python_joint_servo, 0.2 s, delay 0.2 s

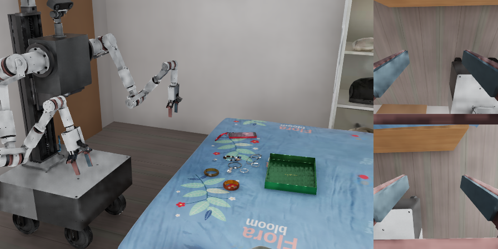R joints 113 -70 -80 -117 22 126 3, 450 -416 116, 27 0 -96, -3 -100 -1, 78. L joints -113 -85 103 -112 -12 135 -18, 511 412 120, -5 2 -100, -1 -100 -2, 78. Torso joints 331. Base. Head 0 30. Camera 1424 -1675 888, -34 87 -34, 93 37 0
right.servo_j([1.973, -1.229, -1.405, -2.039, 0.388, 2.191, 0.046])
right.gripper.move(0.078)
left.servo_j([-1.964, -1.489, 1.797, -1.957, -0.207, 2.364, -0.314])
left.gripper.move(0.078)
torso.move(0.331)
base.move(0.000, 0.000, 0.000)
head.move(0.000, 0.524)

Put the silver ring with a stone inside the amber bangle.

right.gripper.move(0.077)
base.move(0.017, 0.011, 0.000)
